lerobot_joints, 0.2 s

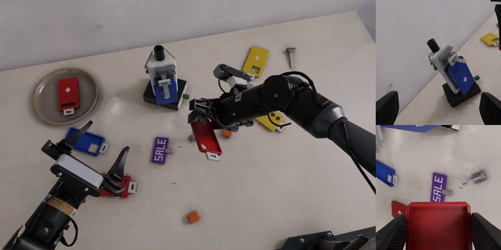R joints 12 99 -71 34 47 16, 356 -78 176, 23 52 -82, -18 -81 -57, 59. L joints -16 75 -26 38 -36 2, 324 134 254, 80 -57 -20, -58 -63 -51, 80. Camera 116 11 764, 37 -8 -92, -21 -98 0
{"right_j1.pos": 12.3, "right_j2.pos": 99.4, "right_j3.pos": -71.4, "right_j4.pos": 33.8, "right_j5.pos": 47.0, "right_j6.pos": 15.9, "right_grip.pos": 60, "left_j1.pos": -16.1, "left_j2.pos": 74.7, "left_j3.pos": -26.5, "left_j4.pos": 37.9, "left_j5.pos": -35.9, "left_j6.pos": 1.6, "left_grip.pos": 80}

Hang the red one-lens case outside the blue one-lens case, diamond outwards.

{"right_j1.pos": 15.6, "right_j2.pos": 98.3, "right_j3.pos": -73.7, "right_j4.pos": 32.9, "right_j5.pos": 48.6, "right_j6.pos": 28.1, "right_grip.pos": 19, "left_j1.pos": -17.6, "left_j2.pos": 70.7, "left_j3.pos": -21.2, "left_j4.pos": 41.2, "left_j5.pos": -43.5, "left_j6.pos": 1.5, "left_grip.pos": 80}
